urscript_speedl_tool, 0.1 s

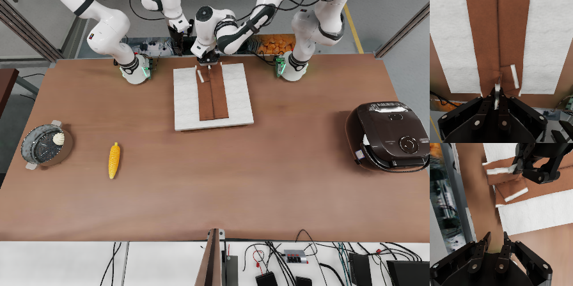R -214 840 863, -2 100 -1, -10 -1 -99, 36. L -47 868 790, 1 99 17, -100 3 -8, 12. Camera 1052, -1 94 33, 100 1 0

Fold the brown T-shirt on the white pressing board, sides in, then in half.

speedl(in_tool([0.000, 0.000, 0.000, 0.00, 0.00, 0.00]), a=5) # right
rq_move(153) # right
speedl(in_tool([0.006, -0.085, 0.085, 0.02, 0.11, 0.19]), a=5) # left
rq_move(255) # left
